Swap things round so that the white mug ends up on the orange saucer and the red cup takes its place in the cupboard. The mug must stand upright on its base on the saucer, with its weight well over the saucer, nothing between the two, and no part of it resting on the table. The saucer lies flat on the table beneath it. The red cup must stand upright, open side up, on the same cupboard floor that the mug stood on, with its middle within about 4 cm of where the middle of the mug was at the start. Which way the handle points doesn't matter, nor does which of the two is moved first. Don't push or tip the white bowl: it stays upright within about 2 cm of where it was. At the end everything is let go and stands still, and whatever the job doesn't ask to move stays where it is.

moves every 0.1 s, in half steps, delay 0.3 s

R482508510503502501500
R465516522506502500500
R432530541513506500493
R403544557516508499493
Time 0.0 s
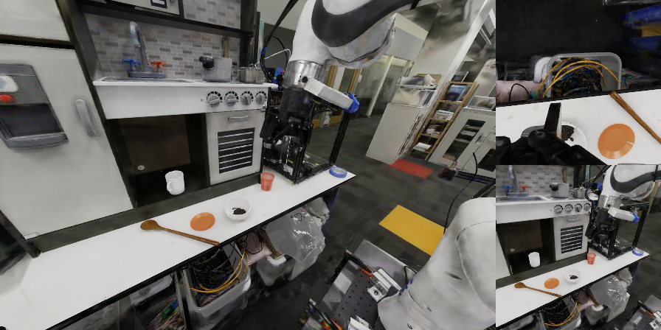C528 R523549347484597480417476451088e624479283

R376556577522510497488
R357564589524512496494
R345566597526512496489
R340568601527514498495
R338566604527514498488
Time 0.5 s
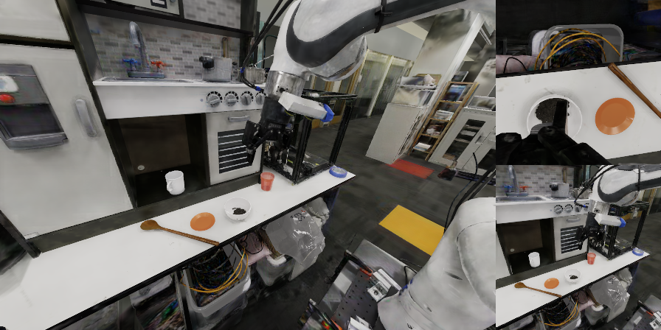C528 R509555355481598490415479451077e616478289

R336566604525514500493
R336564602525514500488
R334564603525514500495
R333564601525514500490
R331564602526514502495
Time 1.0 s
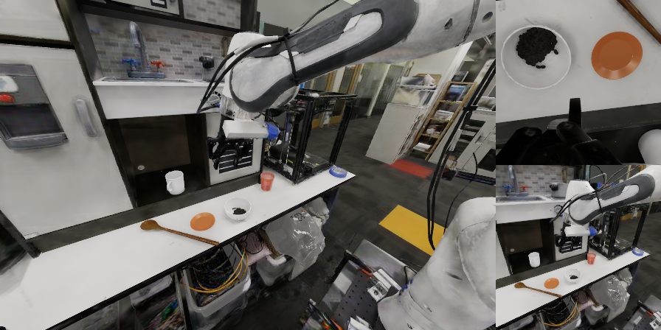C528 R482568371483598510412489455061e595481306

R341560599526514502489
R349558598524514503494
R364550591521512501492
R374544585521512501500
R401532570519510500495
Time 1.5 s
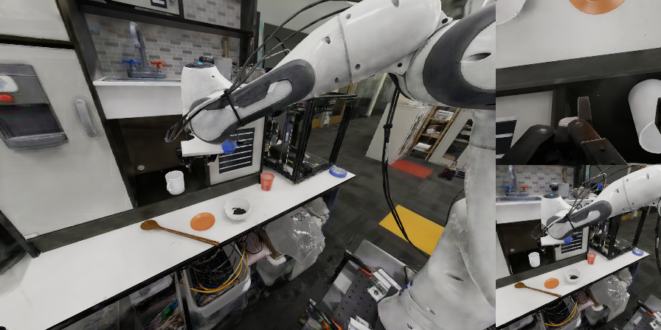C528 R454581387484595526409496460048e572494321

R422524557516510497500
R452510539510508497500
R473498528508506498500
R490492520506504498500
R501490515505504496500
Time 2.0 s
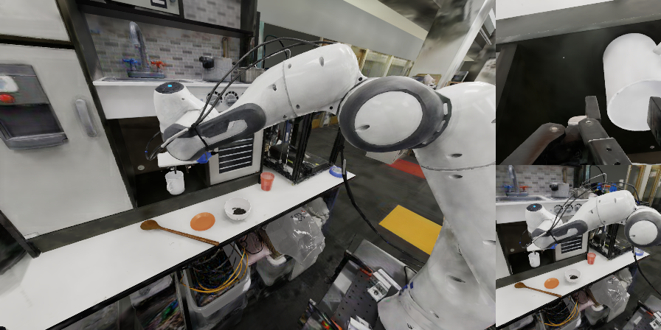C528 R435590398484592537407498463040e555511327

R506492511503504497500
R507494508503504495500
R504498507
R501500504
hold
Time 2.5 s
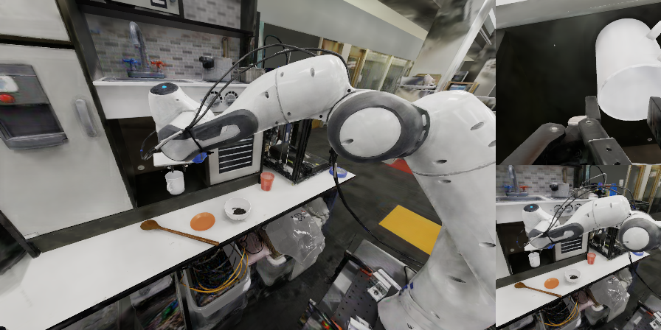C528 R433589401484591538407499464040e552516328

hold
hold
hold
hold
hold
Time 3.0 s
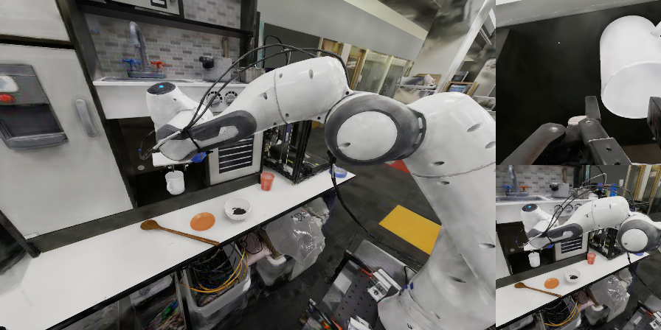C528 R433589401486591539406500465040e551517328

R502516506
R502534512
R500550519
R496556520
R490552522
R487536519502498506500
R487526517502498506500
R488520514500498506500
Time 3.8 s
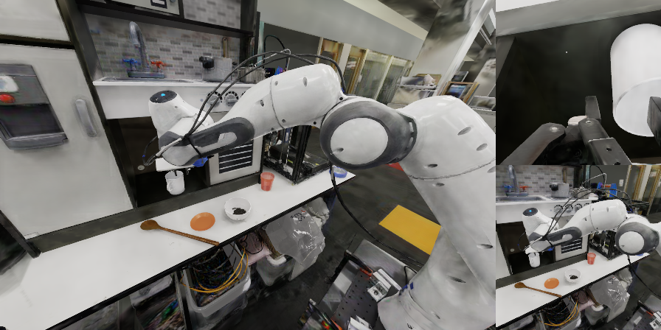C528 R434596403488591539406503466040e550519329

R488518514500498506500
R488518514500498506500
R488518514500498506500
R490520514500498506500
R490520514500498506500
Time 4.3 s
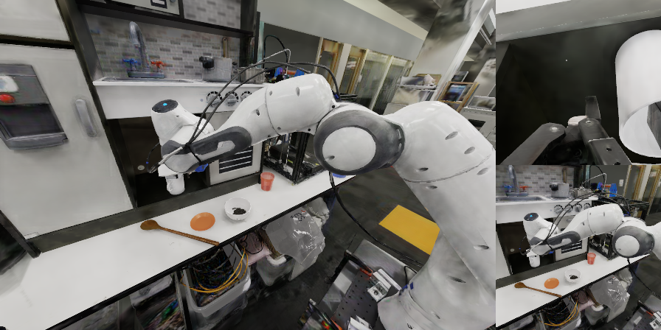C528 R434601405489591539406503466040e549522330

R490514514500498506500
R489508512500498506500
R490502509500498506500
R490500508500498506500
R492500507500498506500
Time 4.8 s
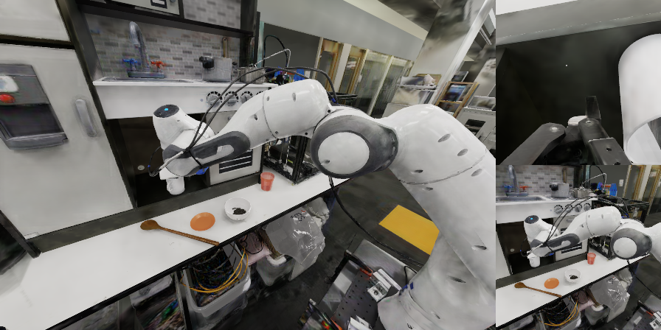C528 R434604406489591539406503466040e548524331

R492500507500498506500
R494502506
R497504503
R499504498
R500502494
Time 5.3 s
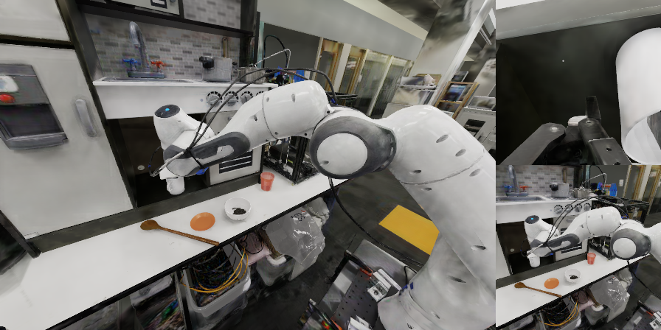C528 R433604407487591540406501466040e548525331

R500500494
R502500493
R503500497
R504500499
R504500499
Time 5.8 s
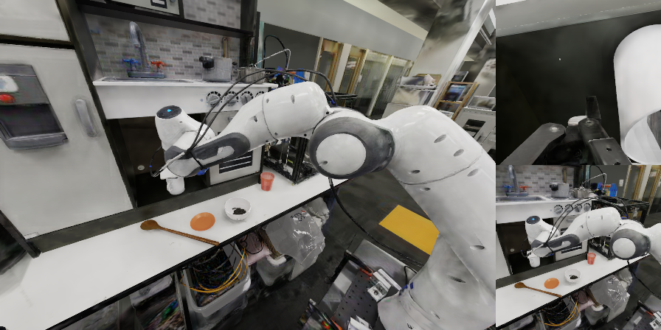C528 R432605408486591540406500466040e548525332

R504500499
R504498499
R504498499
R502498499
R502496499
R502496499500500500460
R502496499500500500460
R502496499500500500463
R502498499500500500473
R502500499500500500482
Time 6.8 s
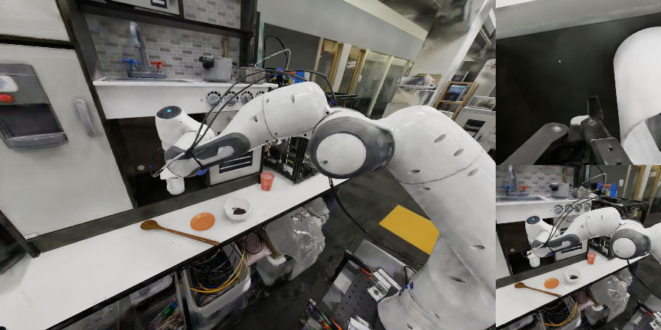C528 R432605407486591539406500466032e548525332

R502500499500500500492
R504504499499500498492
R502506499499500498493
R502506499
R502506499
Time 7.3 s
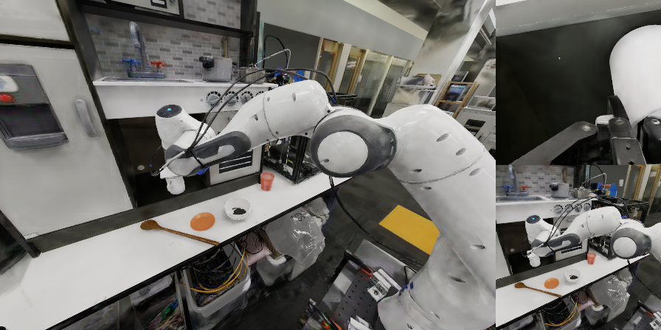C528 R432604407485591540406500466008e549524332

R502506499
R502506499
R502482499
R502458499
R502458499
R500460500
R497466499
R495476497
R495482497
R493490498
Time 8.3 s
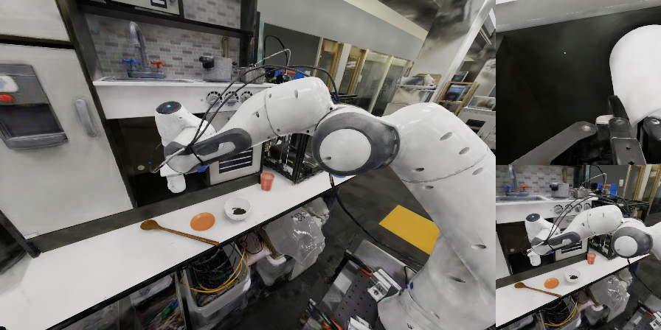C528 R433601407486591540406501466008e549523331

R496496499
R496500499
hold
R496502501
R496502501
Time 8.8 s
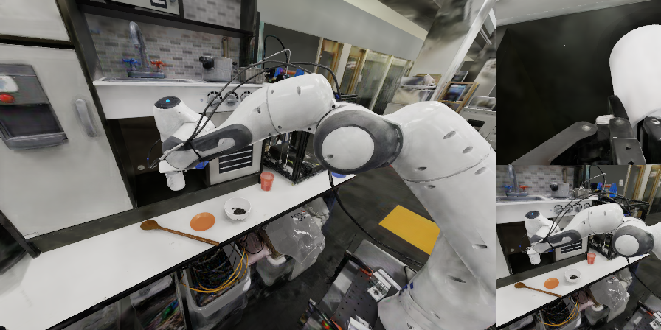C528 R433598407486591539406501466008e549522331

R496502501
R496504501
R496504501
R498504501
hold
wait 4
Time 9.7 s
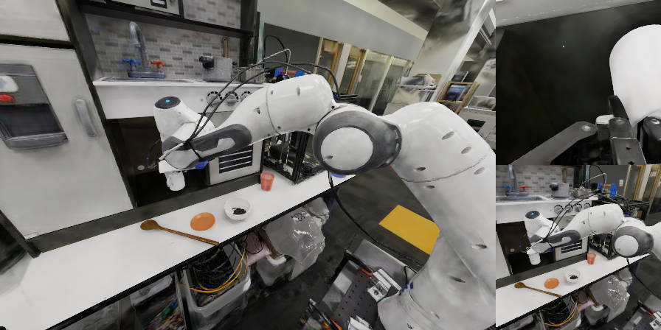C528 R433599407486591539406501466008e549522331

R513498489
R530498477
R549498463501494502493
R566494451499490503493
R586490440499484503493
R601488437499480503493
R614494429496474501493
R622502422496472501493
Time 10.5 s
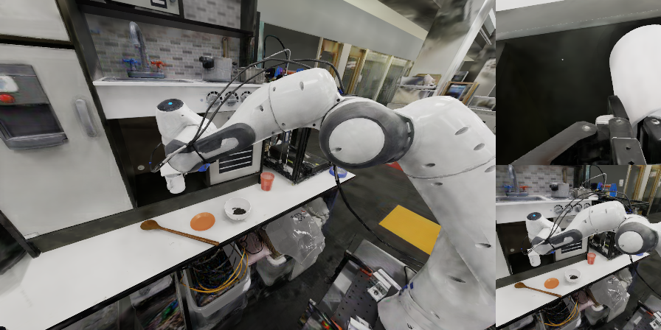C528 R435600403484591538407499463008e552517330

R626528415496474501493
R629554411497476503493
R618576417497482503493
R606590425499484503493
R584574443501488502493
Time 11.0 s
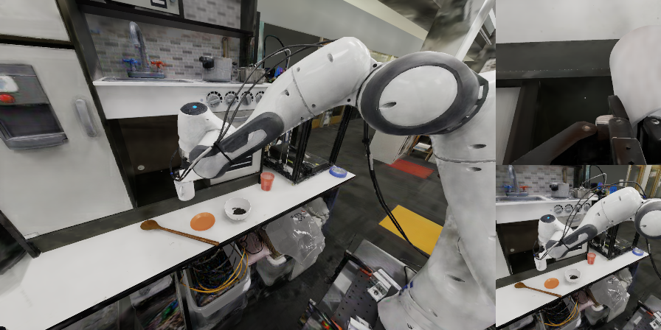C528 R448602394478592534414498450008e563503326

R568556457501492502493
R548524474
R532500483
R522486489504502505493
R518482492504502505493
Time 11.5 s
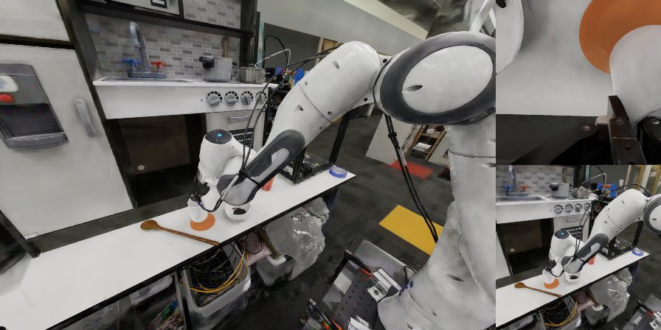C528 R461618383476593529419497442008e567498325

R520484491504502505493
R520490491
R516496491
R508500493
R501502497
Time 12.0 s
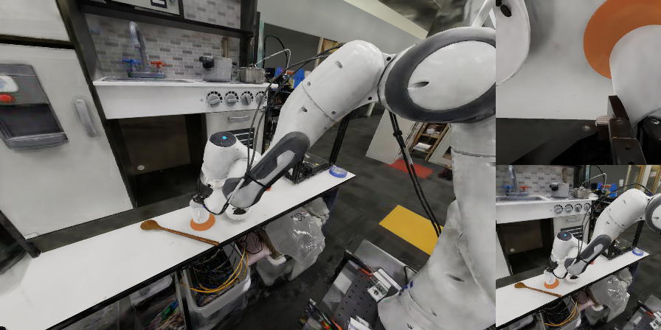C528 R463618383474592530419496442008e568497324

hold
R494502502
R495502504
R495502504
R495502504
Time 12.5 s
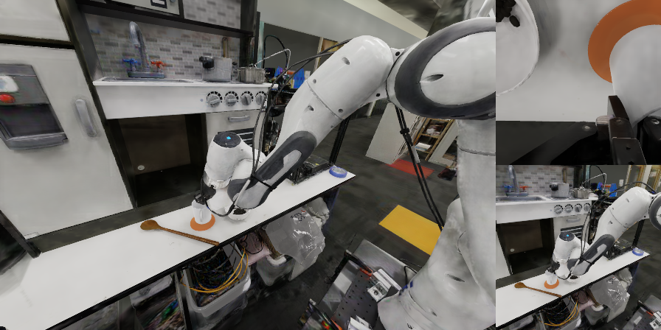C528 R465617381474592531418496442007e570496323

R495502504
R494502502
R494502502
R494502502
R495512504
R495520504
R495526504
R497528503
R494526502
R494524502
R494522502
R495516504
R495512504
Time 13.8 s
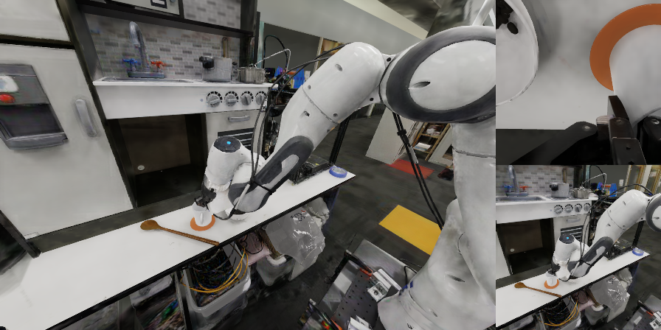C528 R465621381474592531419496442007e568497324

R497506503
R497504503
R496502501
R496502501
R498502501
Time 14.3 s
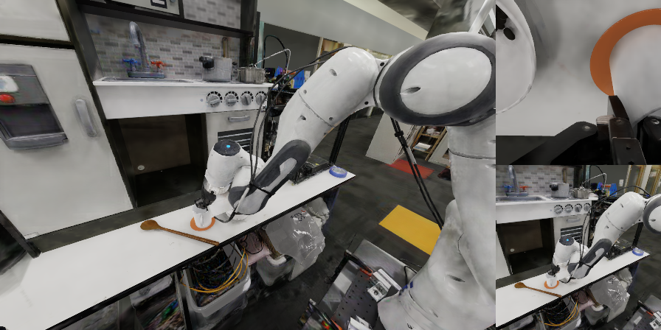C528 R465623382474592531419496442007e567498324

hold
hold
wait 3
R500500500500500500523
R500500500500500500523
R500500500500500500522
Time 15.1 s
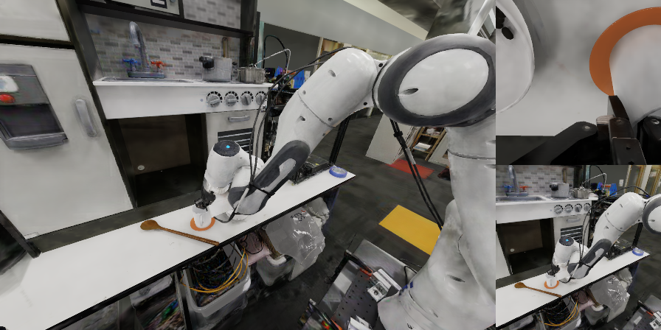C528 R465623382474592531418496442007e566499324

R502502499500500500513
hold
hold
hold
hold
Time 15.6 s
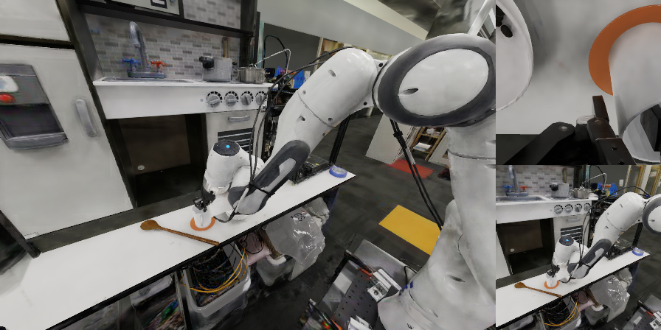C528 R464623382474591531418496442030e566499324

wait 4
R506480492
R512460486
R522434478
R532412470
R558414483499506496500
R582424498498512494500
R610450533496518493500
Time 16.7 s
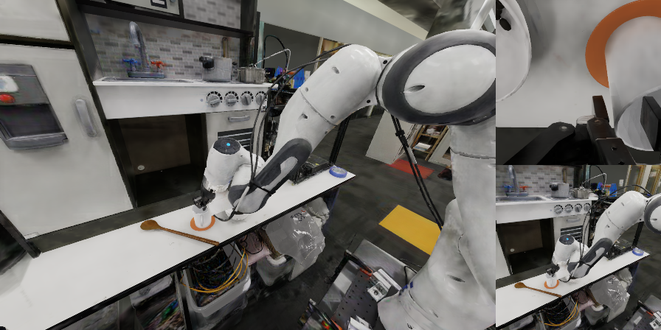C528 R464620381472591532419495442030e568497323

R631474560496524493500
R644488581498528492500
R646496587498530494500
R641494584498530494500
R634492582497530497500
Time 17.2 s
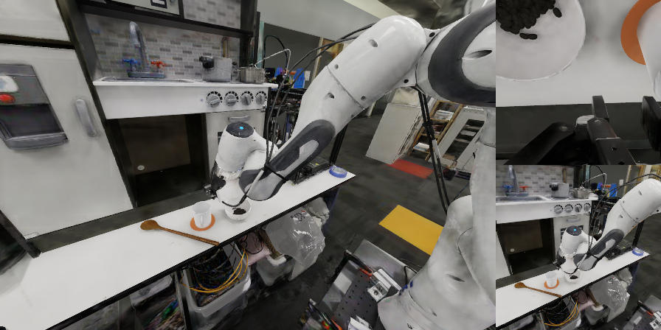C528 R476609387476591535414496450030e577490320

R632490583499530498506
R631490583499530498506
R629490584500530500506
R627492585500530500500
R625492585500530500500
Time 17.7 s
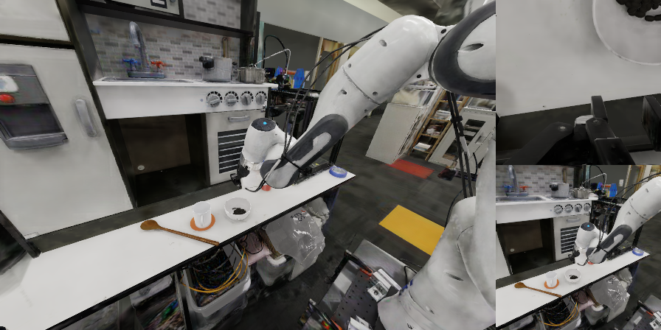C528 R502610407486591539405499468034e584487322

R625492585500530500500
R617492580500528500500
R609494576500526500500
R583496561498520501500
R560498548498516501500
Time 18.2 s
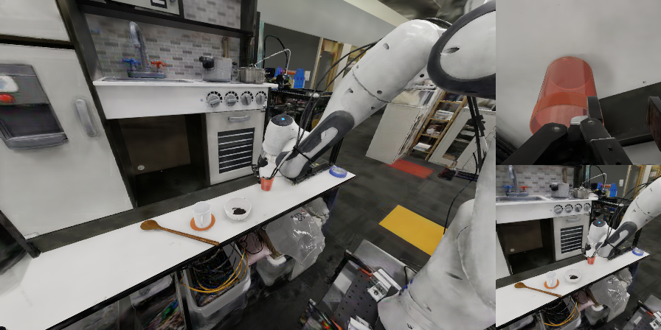C528 R526610425495591542401500487038e588487325

R529500530498510501500
R509500516
R499502509
R496502506
R496502506
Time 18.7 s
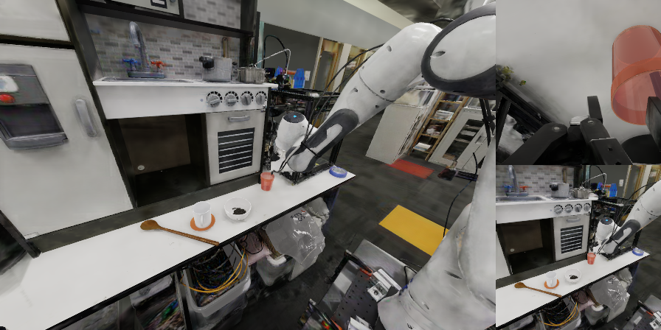C528 R541609435500590543400501499038e591487327

R496500506
R497500505
hold
hold
R504500499
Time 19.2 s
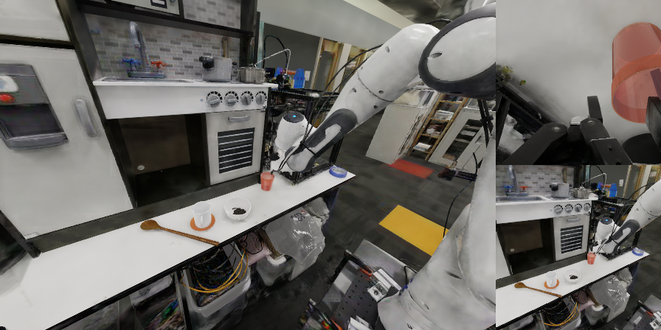C528 R540609436500590543400500500038e591487327

R504500499
hold
hold
hold
hold
